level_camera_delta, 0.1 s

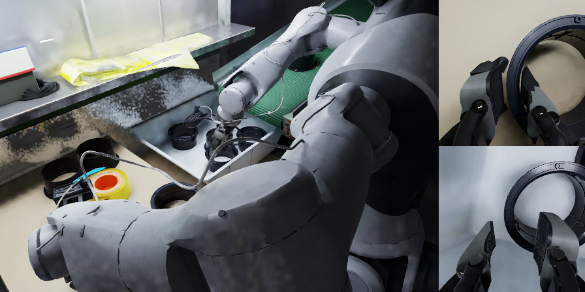R -14 639 844, -28 95 16, 44 -3 90, 40. L -248 555 418, -20 77 61, 91 -7 40, 12. Camera 746, 0 59 81, 100 0 0

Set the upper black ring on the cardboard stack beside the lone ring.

R500500500500500500501 L499501499500500500488
